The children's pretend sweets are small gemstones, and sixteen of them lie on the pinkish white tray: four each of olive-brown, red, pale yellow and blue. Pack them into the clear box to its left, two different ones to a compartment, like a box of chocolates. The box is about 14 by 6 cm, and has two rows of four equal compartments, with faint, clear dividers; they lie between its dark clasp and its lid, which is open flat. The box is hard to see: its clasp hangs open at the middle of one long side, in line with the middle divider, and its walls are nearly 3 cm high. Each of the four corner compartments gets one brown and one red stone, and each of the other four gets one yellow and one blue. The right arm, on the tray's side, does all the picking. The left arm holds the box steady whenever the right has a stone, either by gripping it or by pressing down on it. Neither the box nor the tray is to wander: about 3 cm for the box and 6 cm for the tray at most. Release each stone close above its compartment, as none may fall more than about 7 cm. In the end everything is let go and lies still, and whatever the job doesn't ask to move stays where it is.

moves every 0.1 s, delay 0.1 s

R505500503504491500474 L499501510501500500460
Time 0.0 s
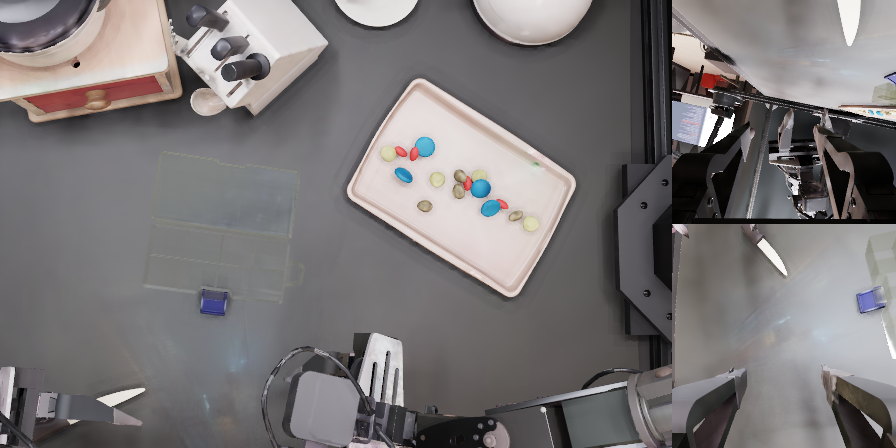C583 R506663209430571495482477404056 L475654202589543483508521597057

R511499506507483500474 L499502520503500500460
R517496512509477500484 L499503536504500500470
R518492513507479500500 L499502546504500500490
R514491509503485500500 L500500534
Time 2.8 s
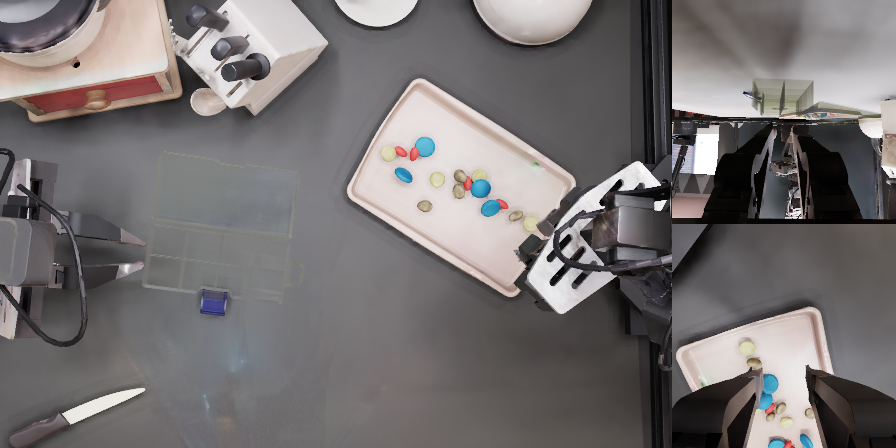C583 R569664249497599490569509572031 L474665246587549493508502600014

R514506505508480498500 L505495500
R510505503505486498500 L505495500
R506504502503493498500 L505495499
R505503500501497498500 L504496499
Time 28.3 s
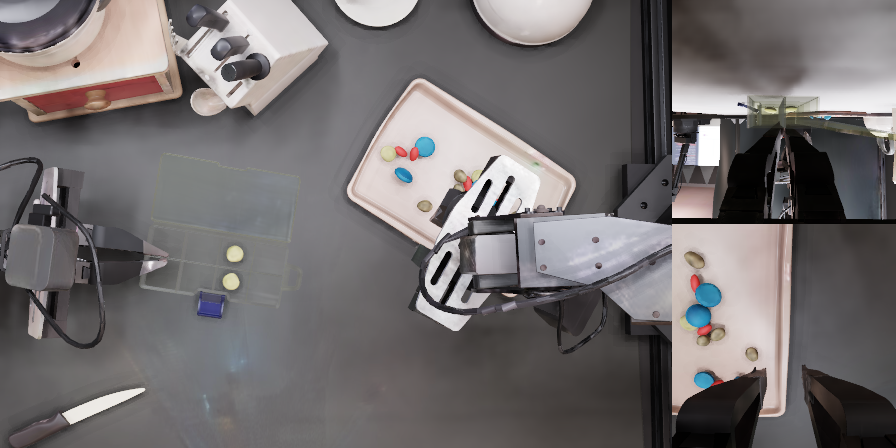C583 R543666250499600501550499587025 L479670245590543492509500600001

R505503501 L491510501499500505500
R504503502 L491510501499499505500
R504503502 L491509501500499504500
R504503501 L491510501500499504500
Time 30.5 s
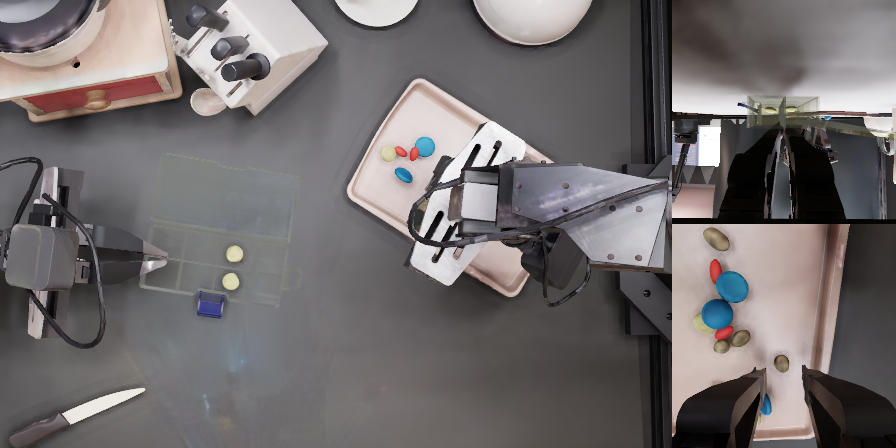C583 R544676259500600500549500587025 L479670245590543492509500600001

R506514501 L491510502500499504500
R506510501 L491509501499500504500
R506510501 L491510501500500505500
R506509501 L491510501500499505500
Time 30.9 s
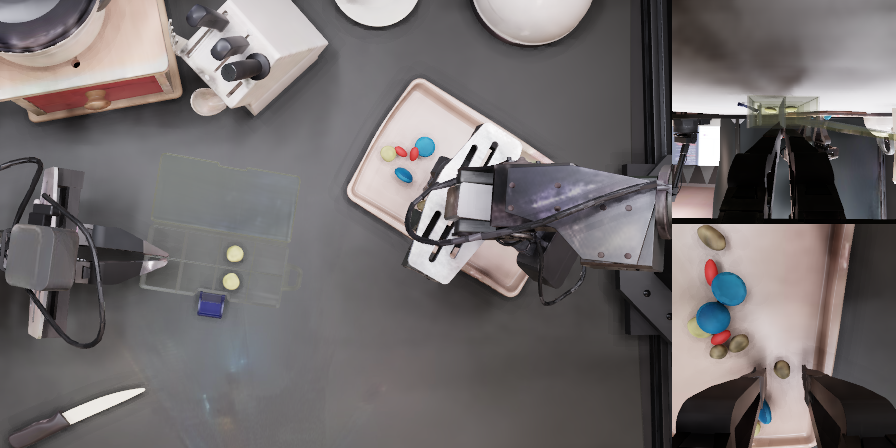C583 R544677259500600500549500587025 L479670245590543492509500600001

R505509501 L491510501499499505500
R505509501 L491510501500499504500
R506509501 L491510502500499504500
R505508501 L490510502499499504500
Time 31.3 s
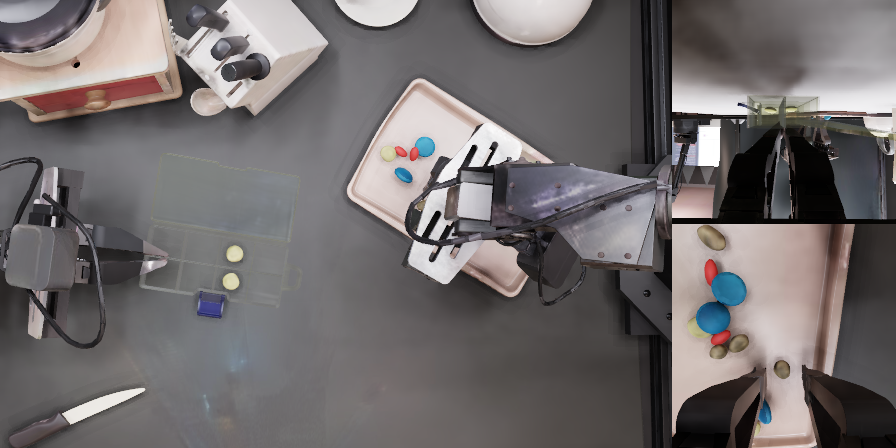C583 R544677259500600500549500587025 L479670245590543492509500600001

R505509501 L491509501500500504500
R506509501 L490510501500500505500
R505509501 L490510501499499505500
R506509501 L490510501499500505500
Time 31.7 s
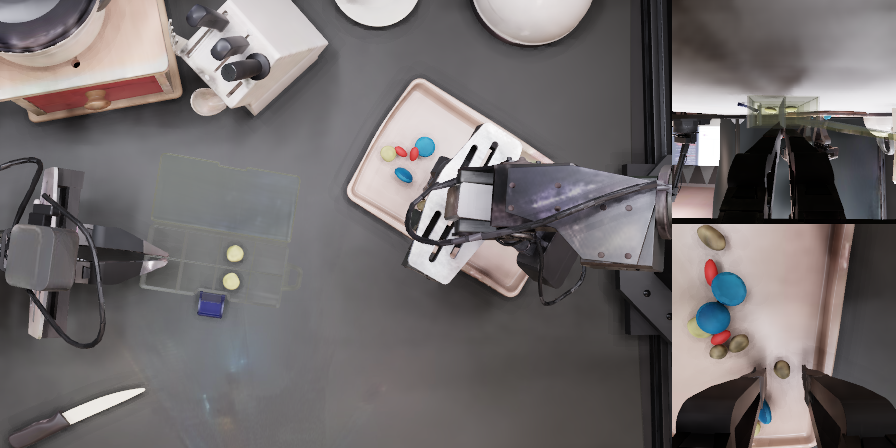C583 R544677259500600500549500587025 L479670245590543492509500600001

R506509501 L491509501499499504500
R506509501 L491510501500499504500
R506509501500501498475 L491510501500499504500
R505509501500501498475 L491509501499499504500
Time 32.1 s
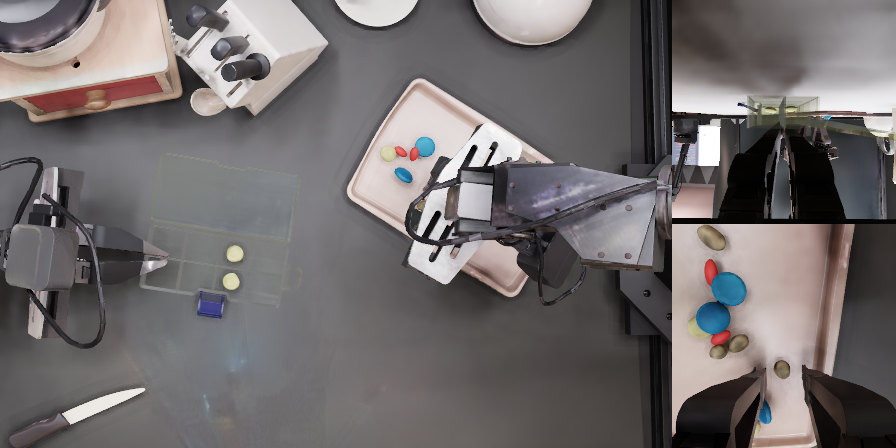C583 R544677258499600500549501587020 L479670245590543492509500600001

R508509503500500497487 L491509501500500504500
R509509504500501496492 L490510501500500505500
R509509504500501496492 L491510501499499505500
R509510504500501496492 L491510501500500505500
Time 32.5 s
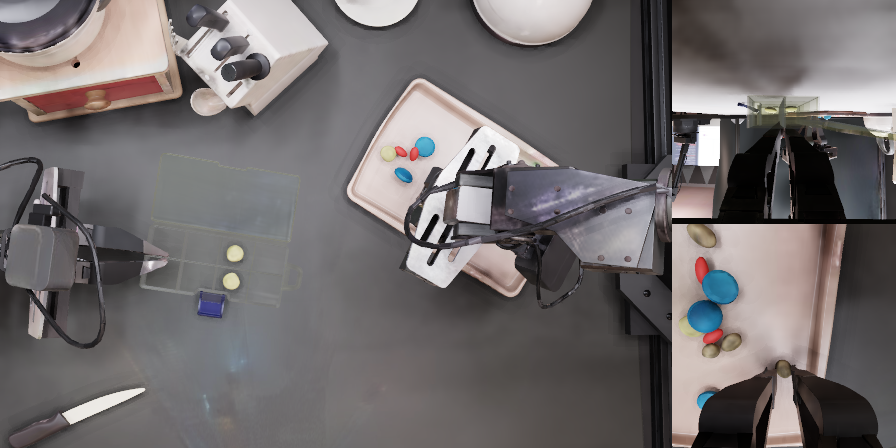C583 R543677258498600499549501587010 L479670245590543492509500600001

R509501504500501496492 L491509501500500504500
R509493504500501496492 L491509501499499504500
R504480501501502497492 L491510501499499504500
R494467498502504501492 L491510501499499504500
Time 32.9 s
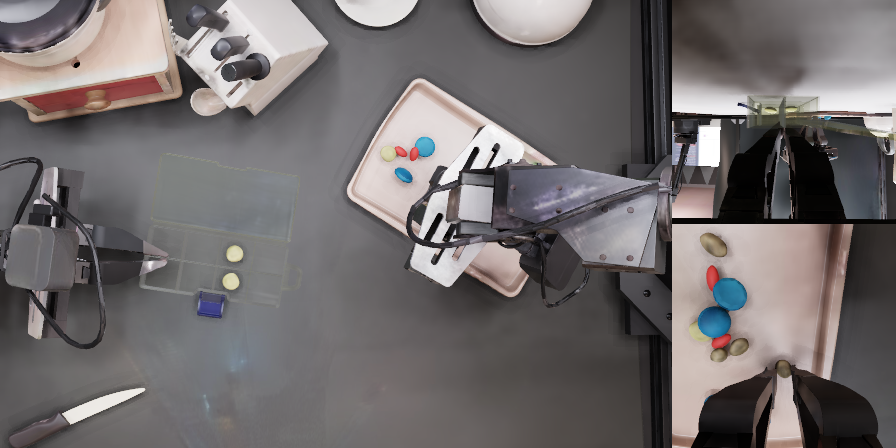C583 R545676258502600500549500587010 L479670245590543492509500600001

R474467488504508504492 L491510502500499504500
R459472478507511506492 L490510501500499505500
R448483470509513508492 L491509501499499504500
R443492468510515509492 L491509501499499504500
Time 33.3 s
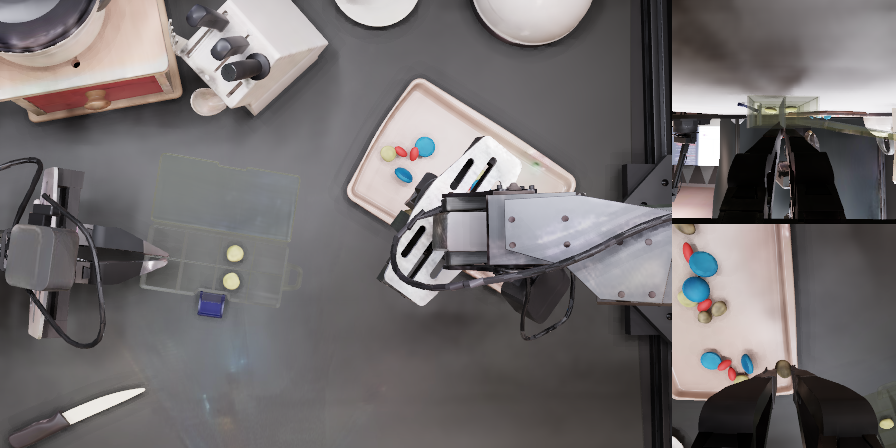C583 R535665254496600506561498579010 L479670245590543492509500600001

R441497469511516509492 L491509502500500504500
R440499470511516510492 L491509502500499504500
R448502473511516510492 L490510501499499505500
R455505477511516509492 L490510501499499505500
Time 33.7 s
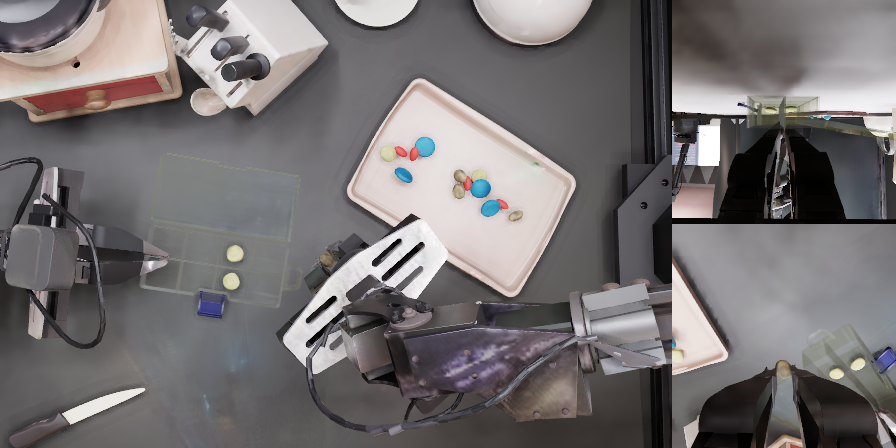C583 R515663244487597521577497564010 L479670245590543492509500600001

R468509484511514508492 L490510501500500505500
R478512490510513508492 L491510502500499504500
R485510494507508505492 L491510501499499504500
R489508495504504503492 L491510501499499504500
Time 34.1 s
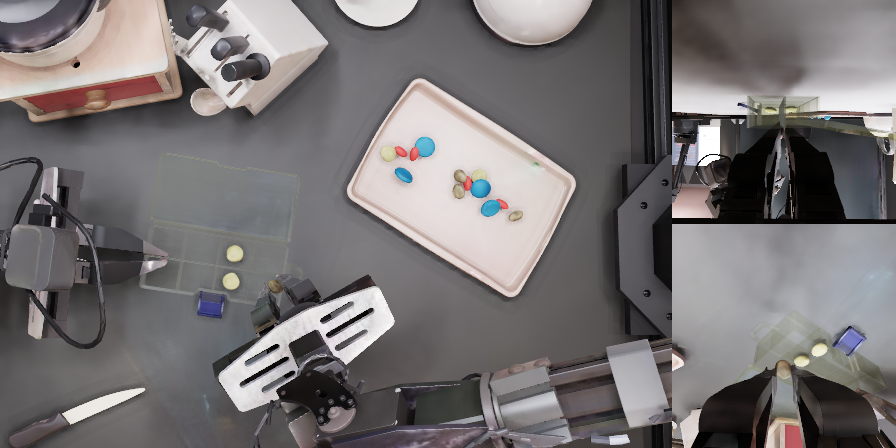C583 R504667238482592535588499548010 L479670245590543492509500600001

R494504498 L491510502499499505500
R497501499 L491509502500499504500
L491510501500499505500
L491510501499499505500
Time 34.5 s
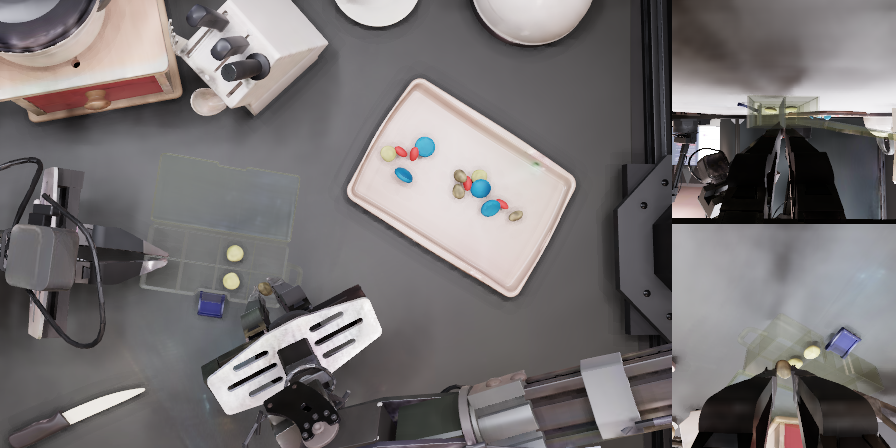C583 R502668238482591538589499545010 L479670245590543492509500600001

R498499499 L490510502500500505500
L490510502499499504500
L491510501499500504500
L491510501499499504500
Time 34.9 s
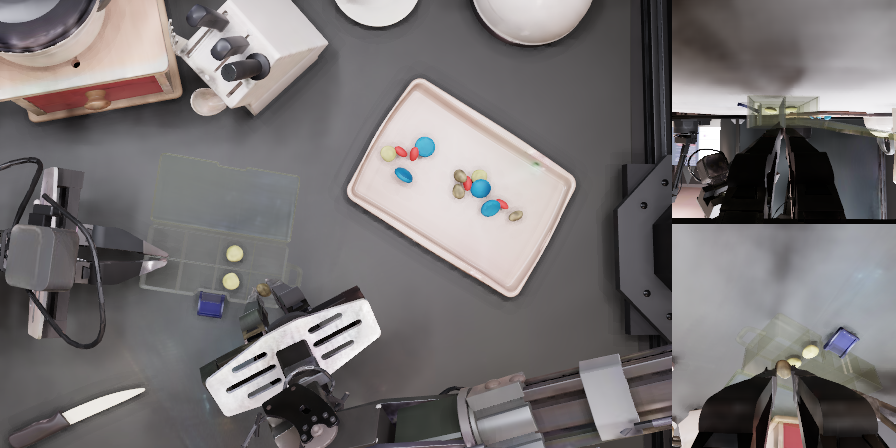C583 R502668238482591538589499546010 L479670245590543492509500600001

L491509501500499504500
L491509502500499505500
L491510501499499505500
L490510501499500504500
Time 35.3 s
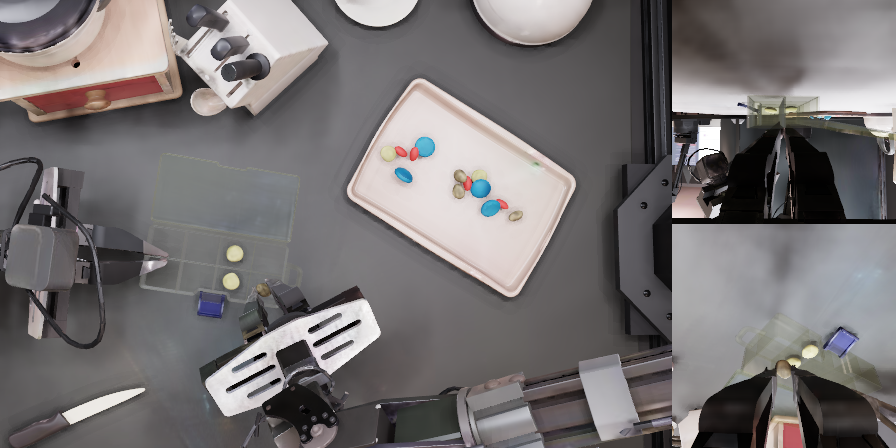C583 R502668238482591538589499546010 L479670245590543492509500600001

L492509502499499504500
L491509501499499504500
L490510501499499505500
L490510501499499505500
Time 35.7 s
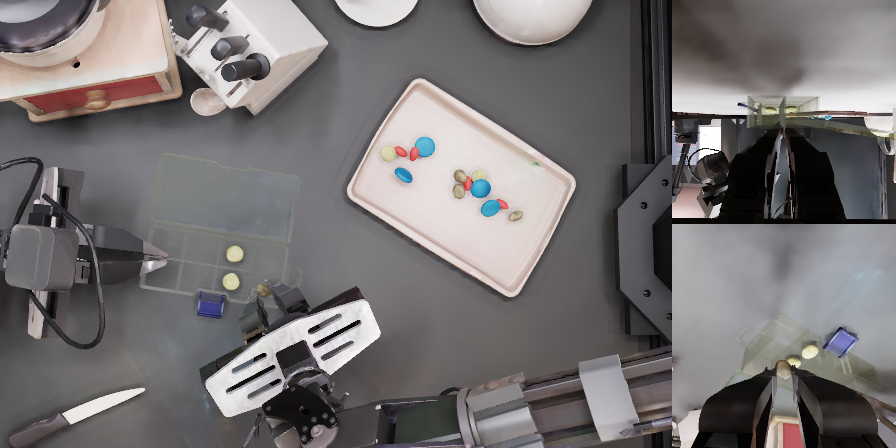C583 R502668238482591538589499546010 L479670245590543492509500600001

L491510502499499505500
L491510501500499504500
L491510501500499504500
L491509502499499504500
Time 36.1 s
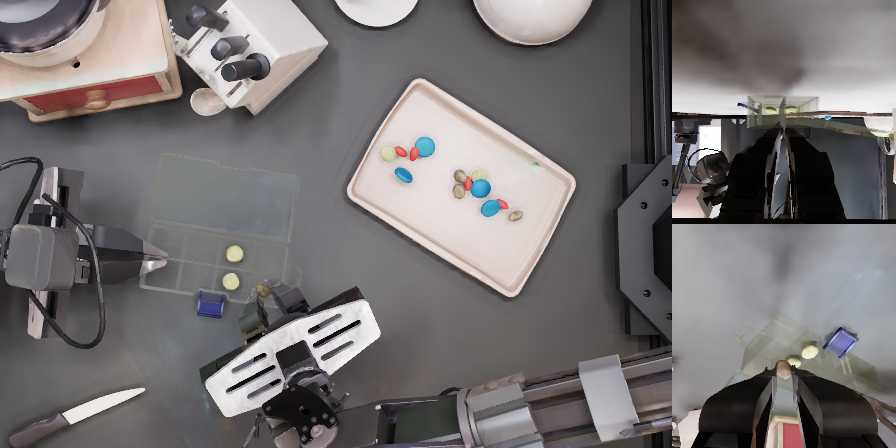C583 R502668238482591538589499546010 L479670245590543492509500600001

L491509501499499504500
L491510501499499505500
R501500500500500500515 L490510501500499505500
R500500501500500500515 L490510502500499505500
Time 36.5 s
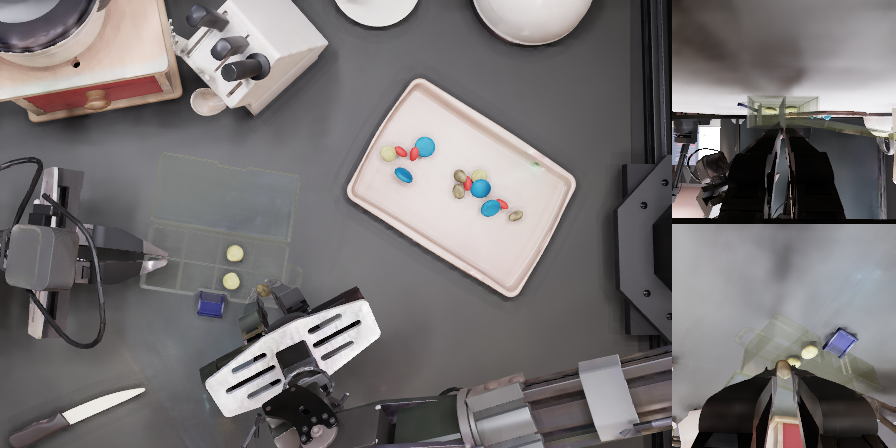C583 R502668238482591538589499546011 L479670245590543492509500600001

R501501500500500500512 L491510501499499504500
L490510501499500504500
L491509501499499504500
L491510501500499505500
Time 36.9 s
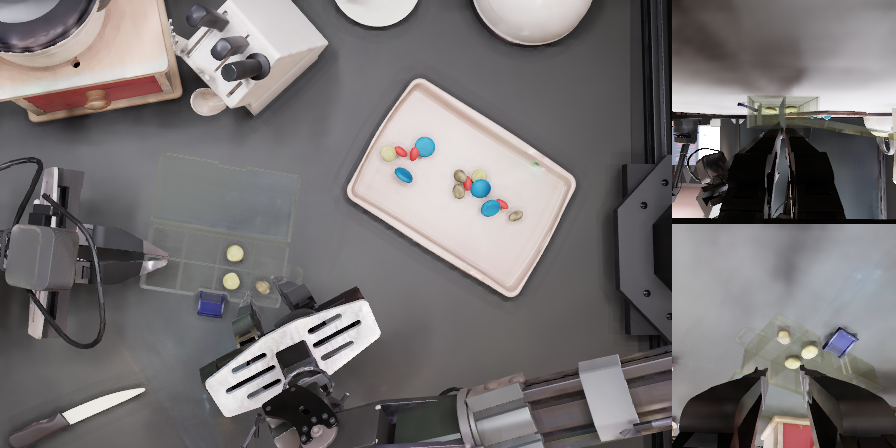C583 R502668238482591538589499546023 L479670245590543492509500600001

L490510501500499505500
R511497503 L490510501500500505500
R523495506499500499500 L490510501499500504500
R538490508496499498500 L490510502499499504500
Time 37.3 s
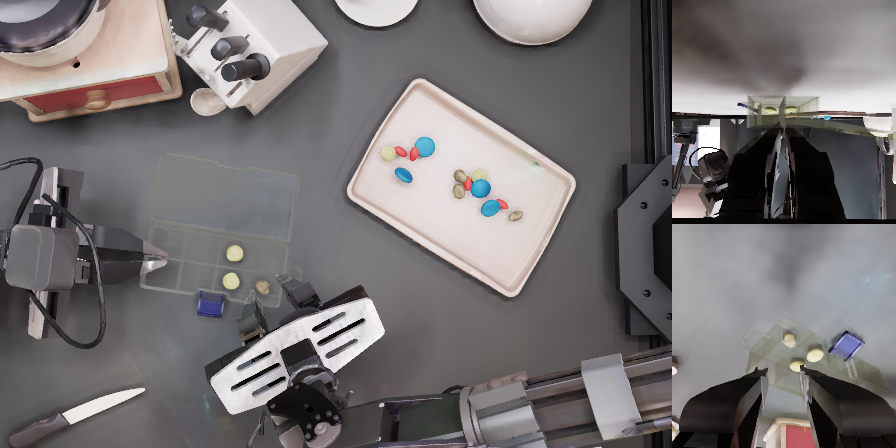C583 R504669238483591538589498546023 L479670245590543492509500600001

R549487511493499498500 L491510501500499504500
R560491513491499497500 L490510502499499505500
R567497516491499496500 L491510501499499505500
R571503519490500494500 L491509502499499504500
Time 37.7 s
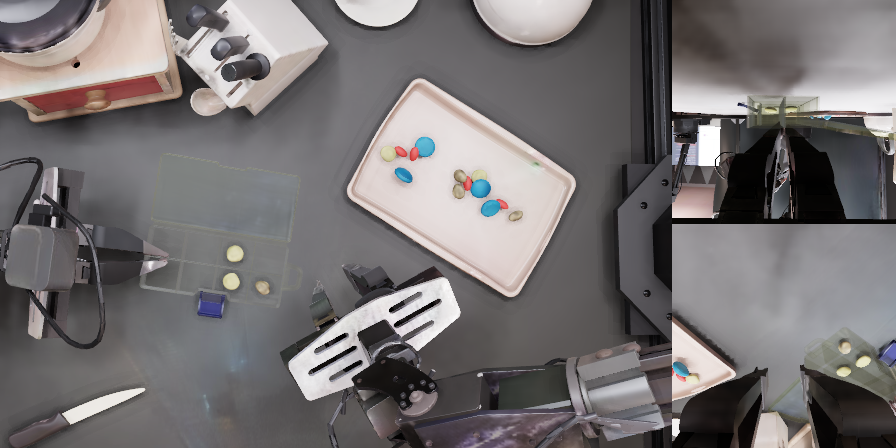C583 R522665241484594531588499548023 L479670245590543492509500600001

R572505519489500494500 L491510502499499504500
R573507519489500493500 L490511501500499505500
R574509518489500493500 L490510501500499505500
R567512516489500493500 L491510501499499505500
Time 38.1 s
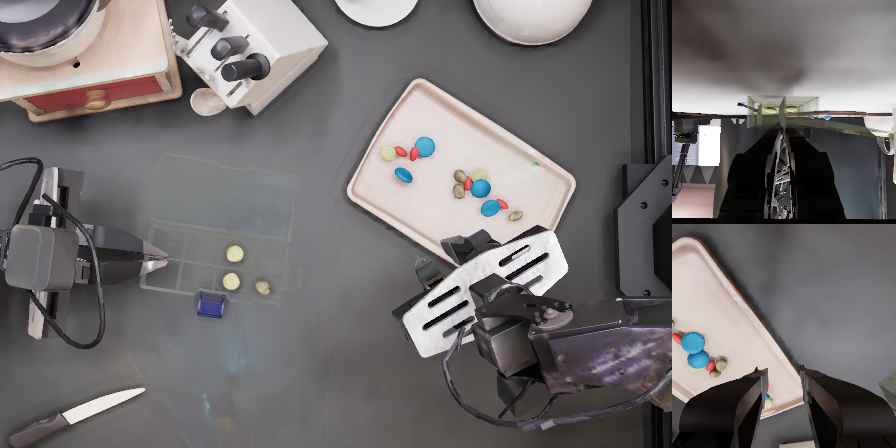C583 R546666247490598519587499550023 L479670245590543492509500600001

R561514514489501493500 L491509502499499504500
R547514511490501493500 L491509502499499504500
R537513507491501494500 L491510501500500504500
R526511505493501495500 L491510501500500504500
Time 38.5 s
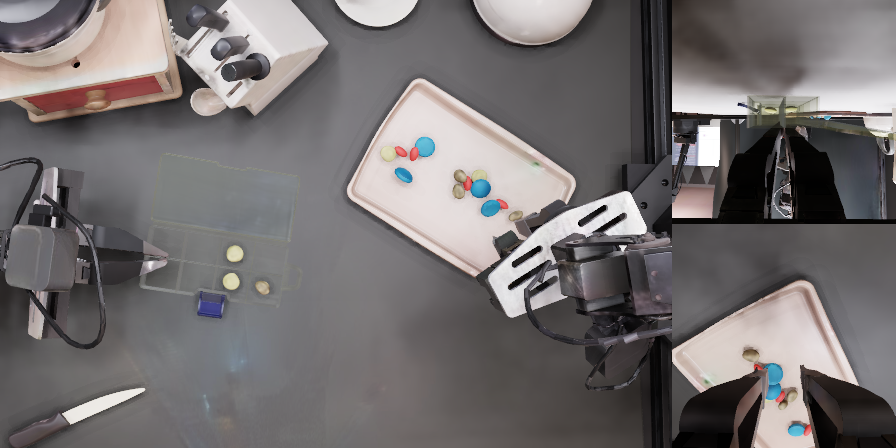C583 R565668251496600506586500551023 L479670245590543492509500600001

R520509503494501495500 L491510501499499504500
R513507502496501496500 L491509501499499504500
R508506501498502497500 L491509501499499504500
R505505501499501497500 L491510502500500505500
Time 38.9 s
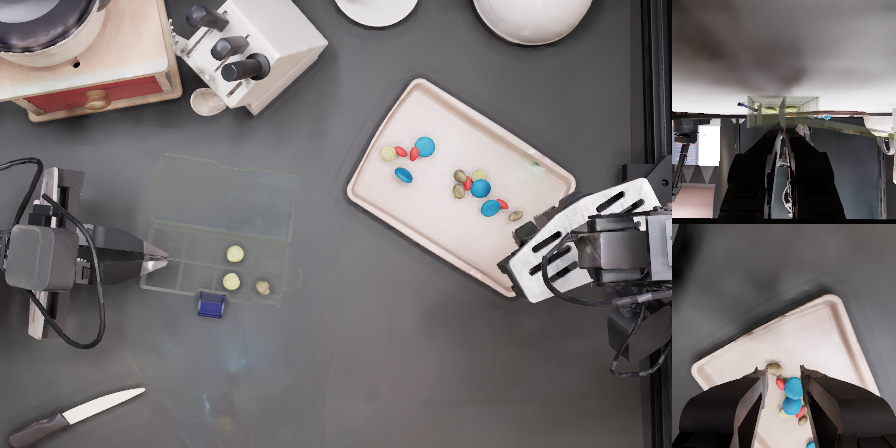C583 R570670252498600501586501552023 L479670245590543492509500600001

R505505501499501497500 L491509502500499505500
R505505501 L490510501499499505500
R505505501499502497500 L491510502499499504500
R505505501500501497500 L491510502500499504500
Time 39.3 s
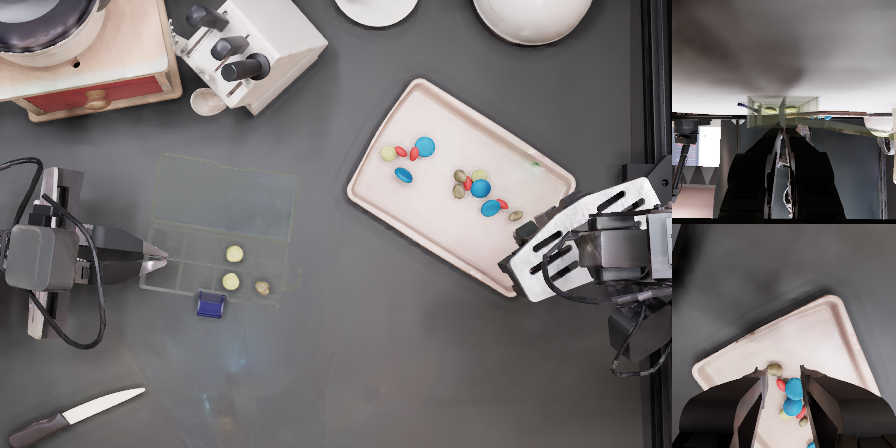C583 R570670252498600500586501552023 L479670245590543492509500600001

R505505501 L491510502500499504500
R505505501 L491509502499499504500
R505505501 L491509502499499504500
R505505500499501497500 L490510501499499505500
R505505500 L490510501500499505500
R505505500499502497500 L491509501500500504500
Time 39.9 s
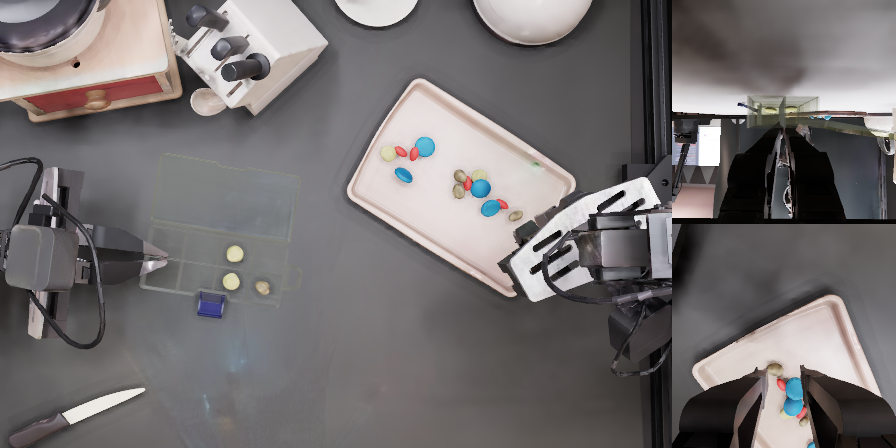C583 R570670252498600500586501552023 L479670245590543492509500600001

R505505501 L491510502499499504500
R505505501 L491510502499499504500
R504508506500501497506 L491510501499499504500
R505511512500502496506 L490510501499499505500
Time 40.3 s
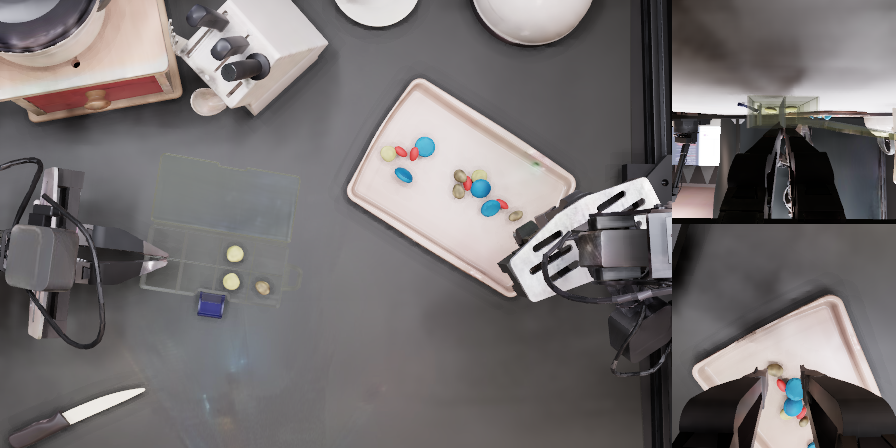C583 R570670252498600500586501551024 L479670245590543492509500600001

R505518513499502496500 L491509501500500505500
R505525513499502496500 L491510501500499505500
R505525507499502496500 L491510501499499504500
R505521503499502496500 L491510501499499504500
